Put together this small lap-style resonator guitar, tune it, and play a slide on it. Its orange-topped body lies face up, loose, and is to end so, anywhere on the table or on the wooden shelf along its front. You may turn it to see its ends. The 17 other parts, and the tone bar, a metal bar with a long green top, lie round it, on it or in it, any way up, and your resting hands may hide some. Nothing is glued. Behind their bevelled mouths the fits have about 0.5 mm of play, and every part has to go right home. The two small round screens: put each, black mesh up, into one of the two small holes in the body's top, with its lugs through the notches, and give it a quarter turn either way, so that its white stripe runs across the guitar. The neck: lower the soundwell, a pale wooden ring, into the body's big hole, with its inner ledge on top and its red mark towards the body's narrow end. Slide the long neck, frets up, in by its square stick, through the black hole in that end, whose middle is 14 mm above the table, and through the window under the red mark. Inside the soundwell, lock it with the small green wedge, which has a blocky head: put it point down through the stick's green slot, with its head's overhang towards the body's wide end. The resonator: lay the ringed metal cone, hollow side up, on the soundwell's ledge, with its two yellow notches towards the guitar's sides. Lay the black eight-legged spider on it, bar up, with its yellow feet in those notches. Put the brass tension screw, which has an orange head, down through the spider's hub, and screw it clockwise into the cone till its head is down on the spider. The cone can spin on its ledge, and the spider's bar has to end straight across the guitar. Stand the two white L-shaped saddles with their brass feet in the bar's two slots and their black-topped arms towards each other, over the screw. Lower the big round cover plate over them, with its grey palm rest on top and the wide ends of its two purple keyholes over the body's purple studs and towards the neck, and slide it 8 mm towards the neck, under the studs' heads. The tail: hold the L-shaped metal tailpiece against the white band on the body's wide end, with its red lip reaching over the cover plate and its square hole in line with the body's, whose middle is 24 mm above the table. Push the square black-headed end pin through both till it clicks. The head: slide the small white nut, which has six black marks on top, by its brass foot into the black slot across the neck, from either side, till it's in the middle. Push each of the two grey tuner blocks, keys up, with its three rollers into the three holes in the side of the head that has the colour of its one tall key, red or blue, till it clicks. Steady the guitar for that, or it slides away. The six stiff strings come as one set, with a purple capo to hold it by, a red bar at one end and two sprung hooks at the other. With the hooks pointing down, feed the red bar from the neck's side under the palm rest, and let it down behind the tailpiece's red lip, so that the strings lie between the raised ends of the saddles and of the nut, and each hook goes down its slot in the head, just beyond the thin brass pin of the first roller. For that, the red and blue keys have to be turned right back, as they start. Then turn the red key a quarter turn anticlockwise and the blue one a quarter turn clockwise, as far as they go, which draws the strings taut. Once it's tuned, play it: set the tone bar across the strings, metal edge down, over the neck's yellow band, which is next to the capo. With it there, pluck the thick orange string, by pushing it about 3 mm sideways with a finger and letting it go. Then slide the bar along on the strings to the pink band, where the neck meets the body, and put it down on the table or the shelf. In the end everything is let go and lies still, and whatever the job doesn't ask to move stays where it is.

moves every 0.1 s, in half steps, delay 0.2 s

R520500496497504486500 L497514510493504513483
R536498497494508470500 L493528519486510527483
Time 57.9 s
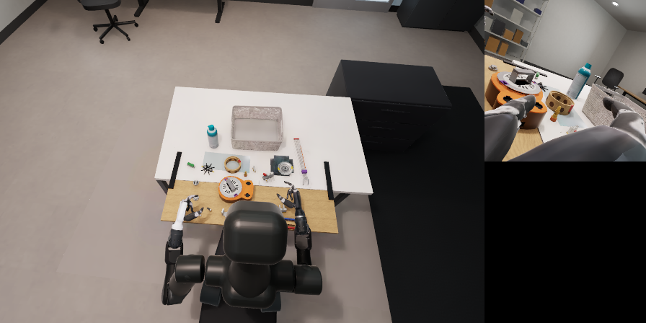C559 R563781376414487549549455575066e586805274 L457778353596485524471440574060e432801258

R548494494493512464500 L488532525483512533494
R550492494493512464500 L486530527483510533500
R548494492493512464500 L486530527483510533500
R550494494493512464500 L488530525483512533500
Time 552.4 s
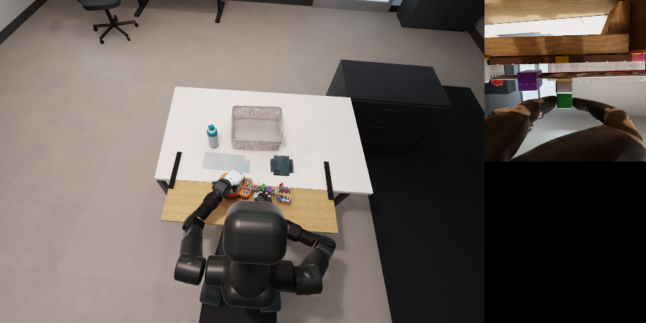C559 R539798383519521596402497520013e607784305 L508801390529593477560501580054e451788330

L500502496
L500502496
L500502496
hold
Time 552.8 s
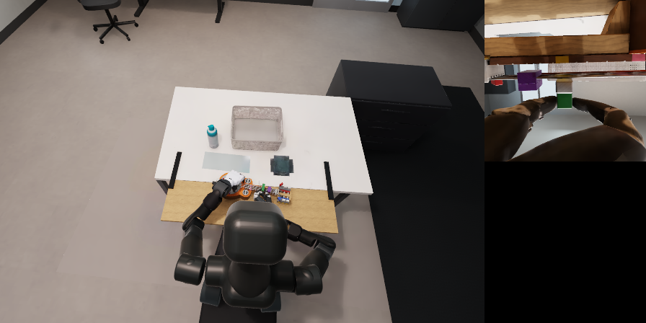C559 R539798383519521596402497520013e607784305 L508801389529593477559502580054e451788329

hold
hold
L500502500
L498502498
hold
L500502498
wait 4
L500490502
L501476508
L501462510
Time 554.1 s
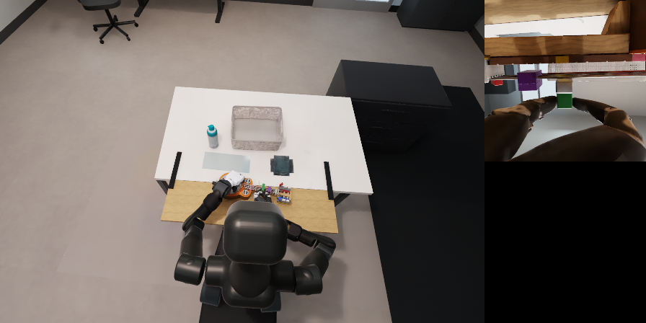C559 R539797383519521596402497520013e607784305 L508801389528593477559502581055e451788330

L503454512
L503464512
L503478510
L500488506
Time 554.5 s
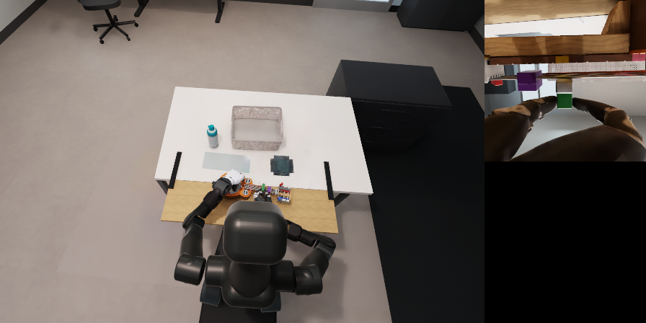C559 R539797383519521596402497520013e607784305 L508796389527593476559504581055e452786332

L500492504
L500492504
L500492504
L500494502
L500496502
hold
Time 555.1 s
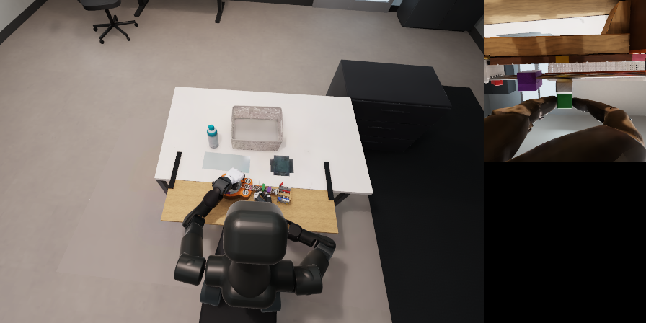C559 R539797383519521596402497520013e607784305 L508795390528593476559503581055e451785332

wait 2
R498502500500500498492 L476490496506496498500
R498502502 L449478494510490495500
R490500503 L431472493513486493500
R486500503 L427474490515486493500
R482502503 L429474490516486495500
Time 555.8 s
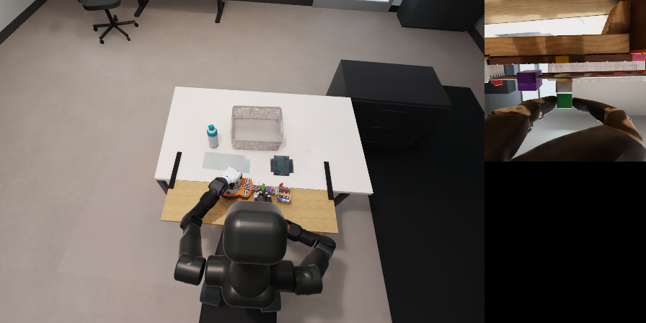C559 R539797383519521596402497520013e607784305 L501790389533593484555495583055e447786330

R478502504 L429476490516484495500e468524456
R476502504 L427478490518484495500e474526454
R474502504 L429480486515486493500
R482502501 L451490490510490495500
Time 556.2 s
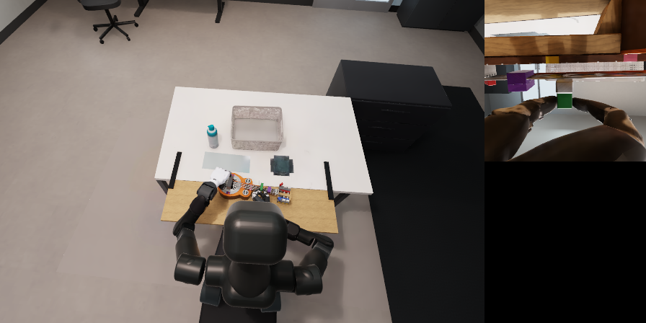C559 R536797384519521596402497520013e605785307 L488784388539592498546483587055e439789323

R480502502e489494519 L447490492512490497500
R478502504e486494521 L439486489514488495500
R472500504 L425486486515484493500e482524447
R480498502 L449494490510490497500e499522462
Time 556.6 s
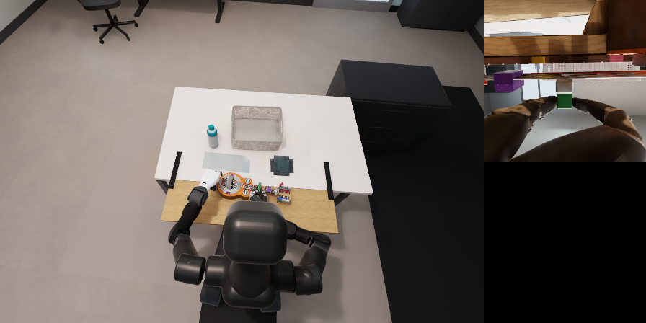C559 R533797385519520596402498520013e602785309 L477781386542590510538473588055e434792316

R480500502 L451498490510490495500
R478502504 L441492489513488493500
R474500504 L425490488516484495500
R480500502e487494517 L447500490510488499500
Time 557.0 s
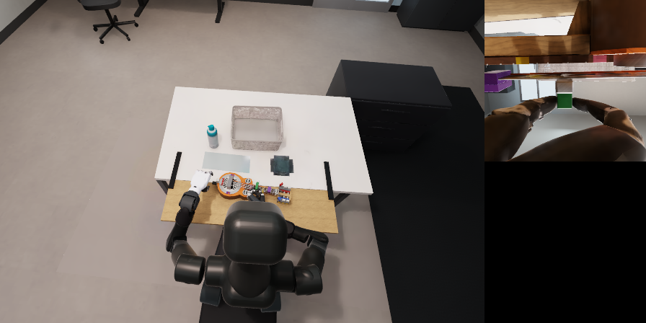C559 R529797385519520596402497520013e600785311 L466778385545586522529462588055e431795308

R480502502e487492517 L449504488510490497500e503518458
R480502504 L441500489514488495500e504520454
R480498504 L437502489511486493500
R484498501 L451504488508490495500
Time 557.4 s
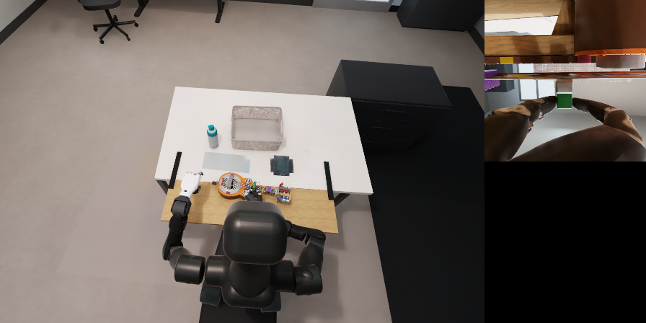C559 R526797386519520596402498520013e597784313 L454776383545582535520453586055e428797300

R488500499 L461506491506492498500
R490502501 L465506493506492498500
R492500501 L471506494504494498500
R494500500e497492512 L476506496504496498500
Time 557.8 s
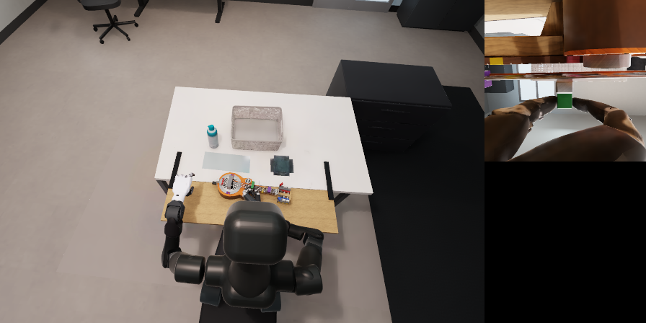C559 R524797386519520596402497520013e595784315 L446776382545578543513447584055e428799294

R494502498e499490512 L482506497
R494502500 L484506495502496500500
L484504497e507506489
R498500500 L484504497504496500500
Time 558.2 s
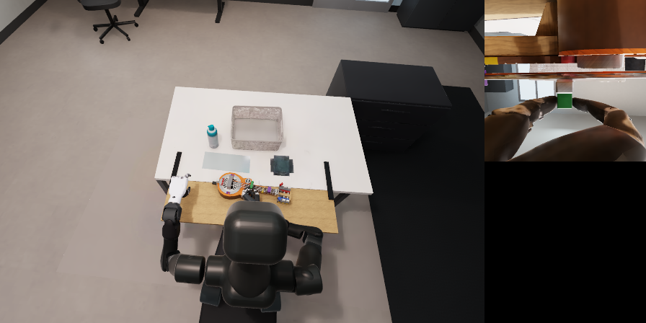C559 R523797386519520596402498520013e595784316 L442776381546576546510444582055e427799291

R498502500 L484502499
L494506496
L498504498
hold
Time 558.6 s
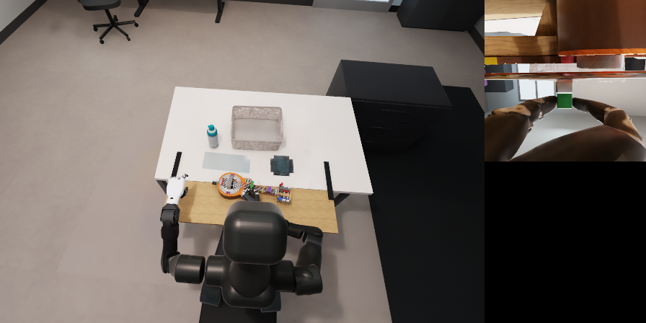C559 R523797386519520596402498520013e595783316 L439776381545575548508443582055e428800290

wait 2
R500484496
R504468494
R518466471502496500492
R534470451502494500492
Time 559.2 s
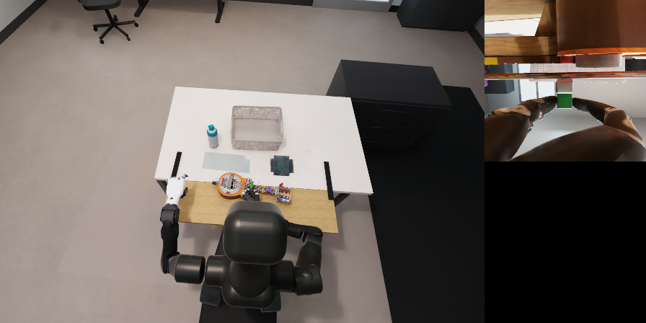C559 R522796385519522596402498520013e596783316 L439776381545576548509443582055e428800289

R533484461
R533504457500492498492
R536514447500490498492e554486470
R534516453498492498492e548488472
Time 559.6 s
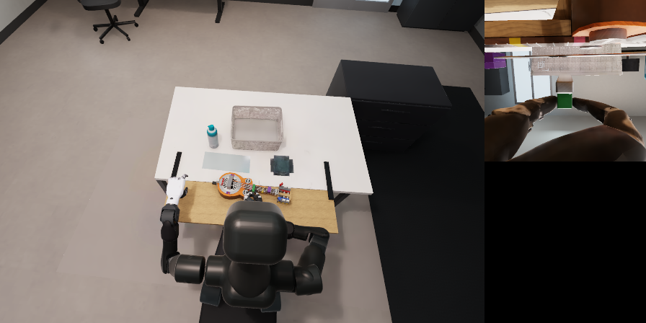C559 R526793377514522597401498515013e603781313 L439777381545576548509443582055e428800289

R526534470498492498492
R520550476500490498492
R517546483498494496492
R513544489498496498492
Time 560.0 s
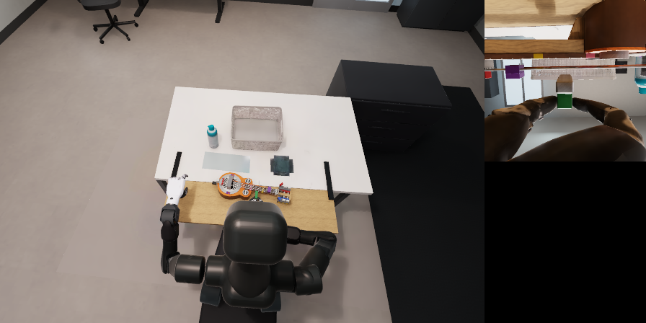C559 R530799369507523597400498507013e609780309 L439777381545576548509443582055e428800289

R506538496500496500492
R504538498500496500492e494524472
R502532498e494524470
R504520498
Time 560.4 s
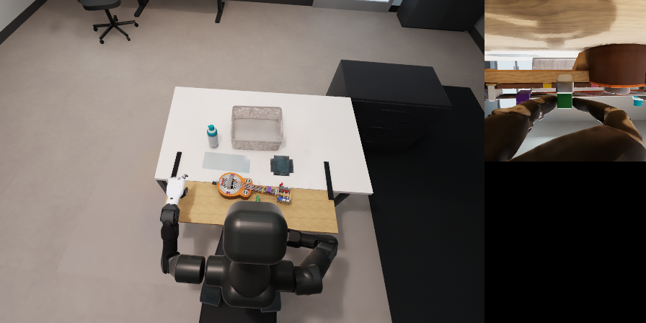C559 R532809368504525597400501504013e610782305 L439777381545576548509443582055e428800289

R502514498
R500508500
R498510502
R498508502e492518481
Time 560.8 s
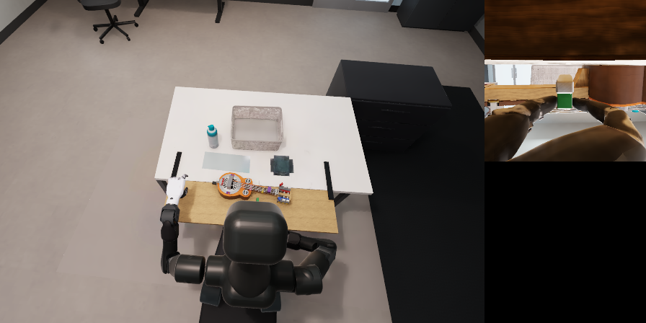C559 R533813367504526596400500504013e608786301 L439777381545576548509443582055e428800289

R498506500e494518476
R500508500
R500512500
hold
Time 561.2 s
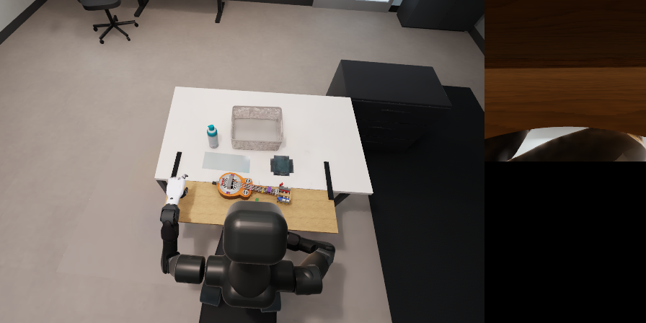C559 R532815367504526597400500504013e607788299 L439777381545576548509443582055e428800289

hold
hold
hold
R502498500500498498529
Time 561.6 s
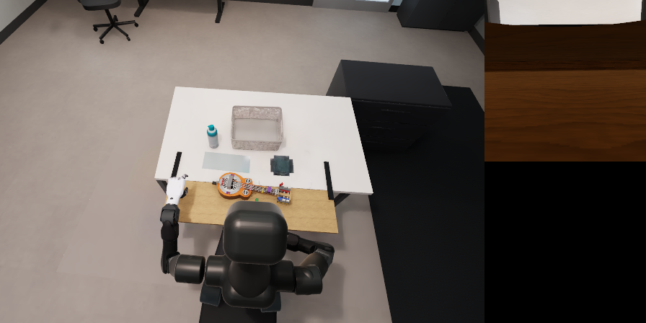C559 R532816368503525597400499504013e606788299 L439777381545576548509443582055e428800289

R502500500500500498529
R502498500500500500517
R500496500500500500505
hold
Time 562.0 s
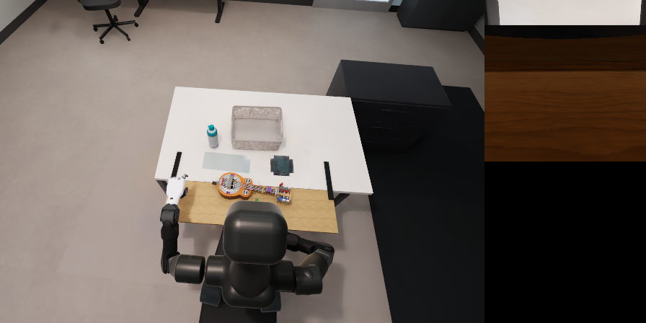C559 R532816367503525597400499503031e606788299 L439777381545576548509443582055e428800289

hold
hold
hold
hold
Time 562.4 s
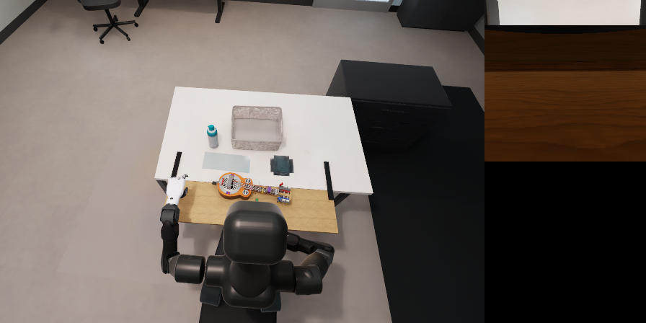C559 R532816367503525597400499503031e607788298 L439777381545576548509443582055e428800289

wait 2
R505484484500502502500
R507466465498506504500
R522456472493514513500
R535456487488522521500
R542460499486526523500
R540466501486526523500
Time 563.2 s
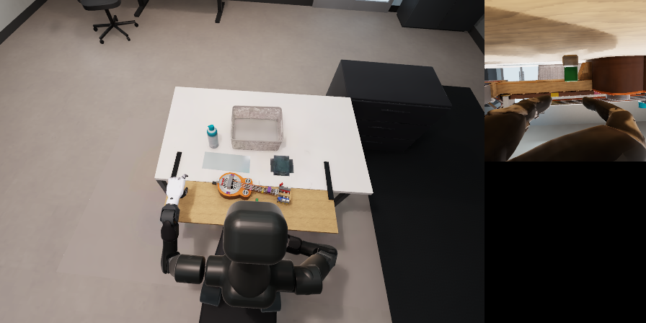C559 R536808364511530595401492514031e610788295 L439777381545576548509443582055e428800289

R542470501486524525500e503514462
R542472501488524527500e499518460
R544478499486526527500
R540480499486524527500
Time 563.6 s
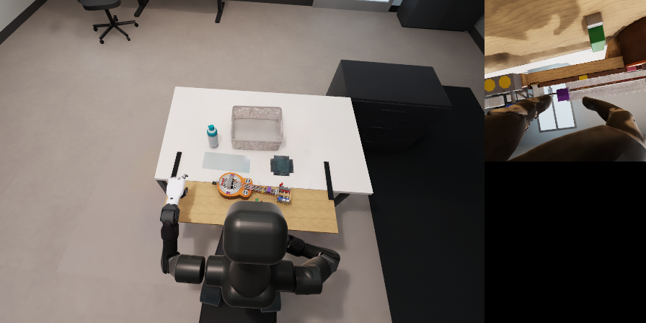C559 R545801365521541589408478533031e611789290 L439777381545576548509443582055e428800289

R540474503488522529500
R542476503488522529500e491514469
R544474504490522529500e489518467
R546480502488522531500
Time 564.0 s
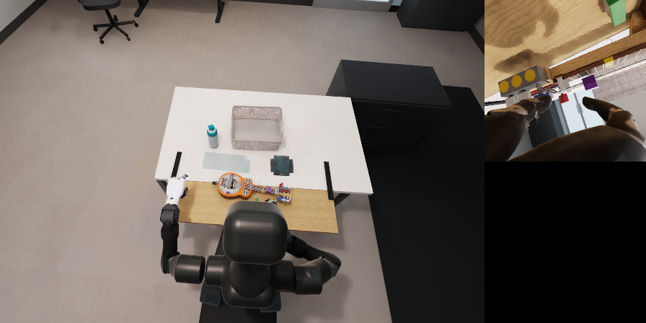C559 R554796365526554580420465550031e611790286 L439777381545576548509443582055e428800289

R542480501488520531500
R544474504490520531500
R548472504493520533500e490512477
R551472506493518533500e486516473
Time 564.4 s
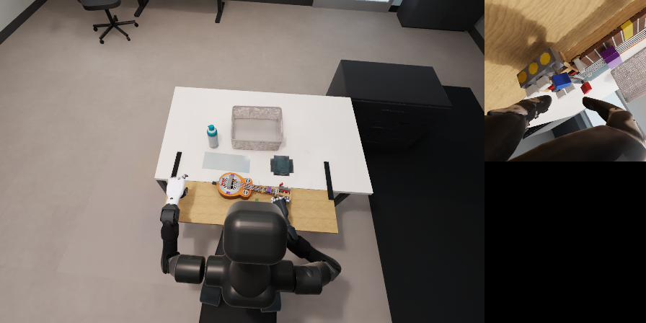C559 R562793366524567570437455564031e611792282 L439777381545576548509443582055e428800289

R550476502493518535500
R548474504495516535500
R553472506495516535500
R559470507497518532500e489510487
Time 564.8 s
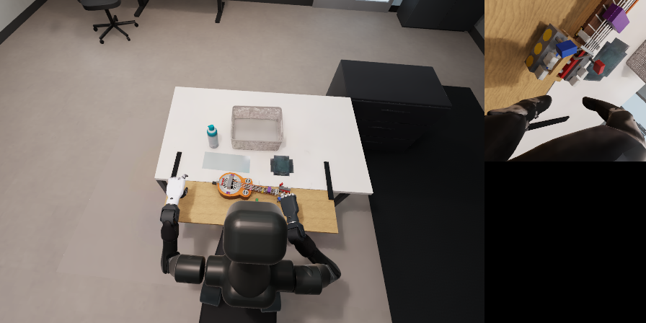C559 R571787367514576564457447573031e610793279 L439777381545576548509443582055e428800289

R561468507499516532500e480516481
R557476506499514538500
R561476505499514536500
R567472507501514536500
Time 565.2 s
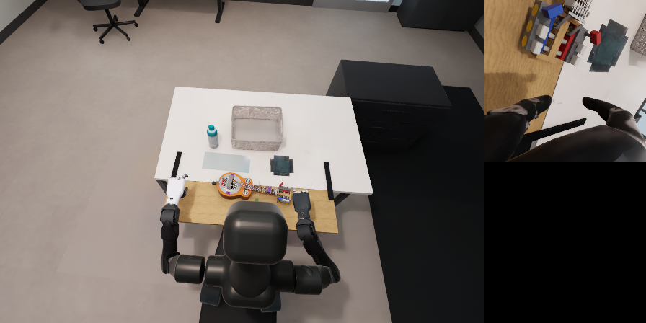C559 R582782368500580560478441578031e610793277 L439777381545576548509443582056e428800289

R567476507503512532500e485512489
R561484505504510526500e473520488
R543492505504508526500
R522500502501504514500
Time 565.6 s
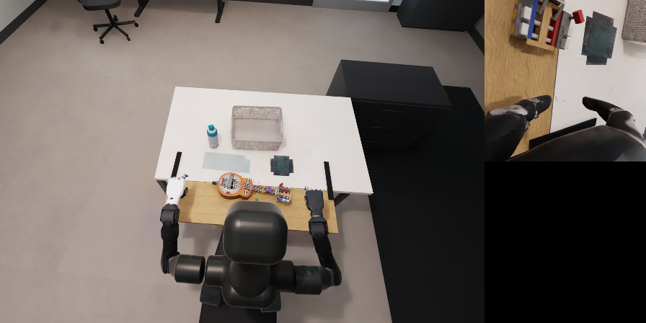C559 R595776370486577562498437578031e611793276 L439777381545576548509443582056e428800289

R522502502501504510500
R522502502503502512500e482512495
R526504502503504512500e478514496
R518506501501504512500
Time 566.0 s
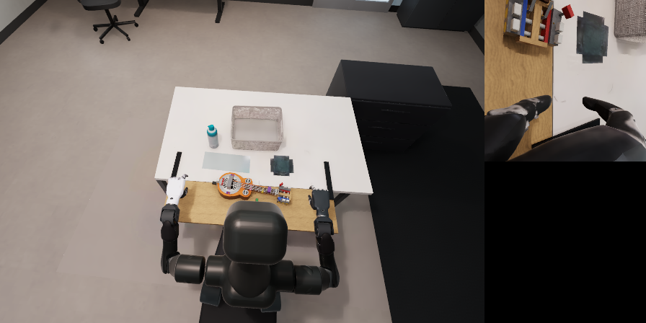C559 R599776370481575563504436577031e609795275 L439777381545576548509443582056e428800289

R514506501501502510500
R516502501503502510500
R518504501501502510500
R516504501501502508500
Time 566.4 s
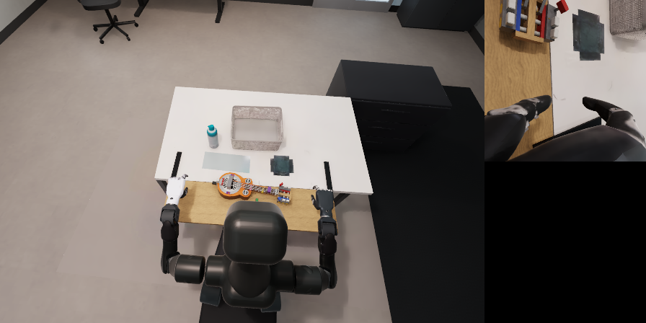C559 R602776370476572565510435576031e607796274 L439777381545576548509443582056e428800289

R510502501
hold
hold
hold
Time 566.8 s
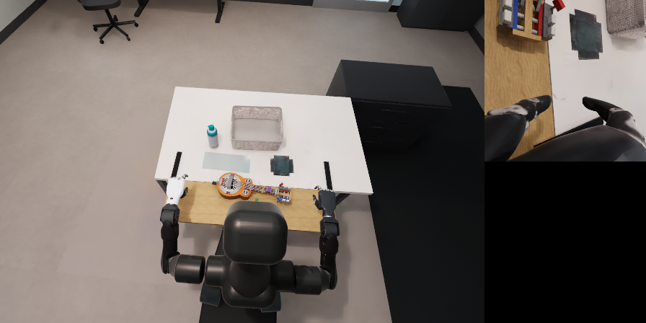C559 R604776370474572565512436576031e607796274 L439777381545576548509443582056e428800289

hold
hold
hold
hold
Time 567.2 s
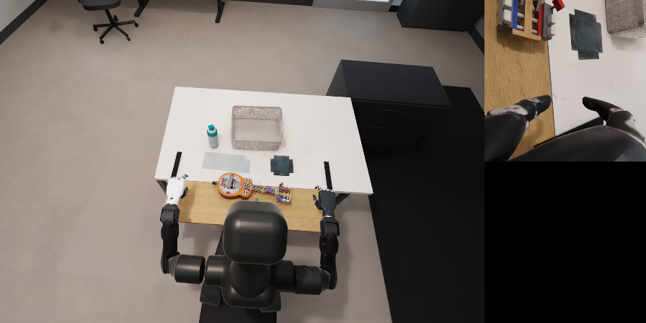C559 R604776370474571565513436576031e607796273 L439777381545576548509443582056e428800289

hold
hold
hold
hold
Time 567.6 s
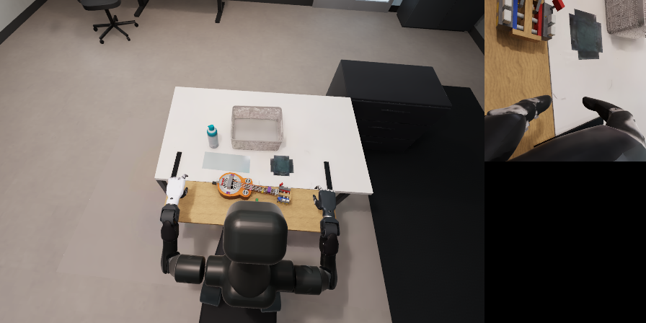C559 R604776370474571565513436576031e607796273 L439777381545576548509443582056e428800289

hold
hold
hold
hold
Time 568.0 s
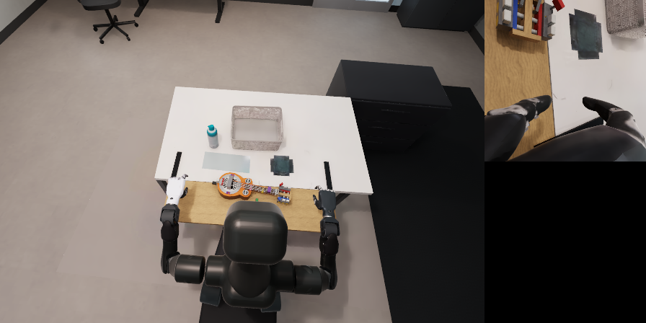C559 R604776370474571565513436576031e607796273 L439777381545576548509443582056e428800289

done
